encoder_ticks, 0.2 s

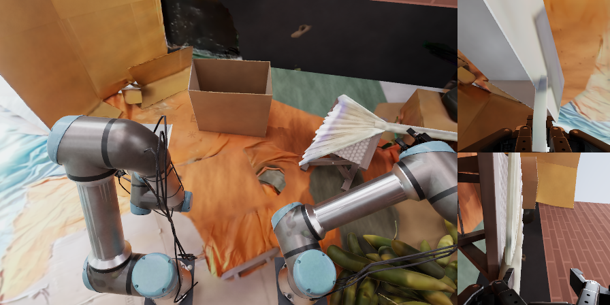R joints 15 -32 62 -15 -21 -107, 521 -683 310, 81 58 10, -10 -2 99, 77. L joints 83 -57 144 -213 -46 -64, 477 490 220, 49 64 -59, -87 41 -28, 19. Camera -105 2 1239, 51 1 -86, -1 -100 -2
2218,1689,2752,1878,1806,832,77,2998,1401,3689,-377,1522,1319,19

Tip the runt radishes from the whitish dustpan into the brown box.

2218,1689,2752,1878,1806,832,76,2994,1480,3716,-471,1530,1303,0
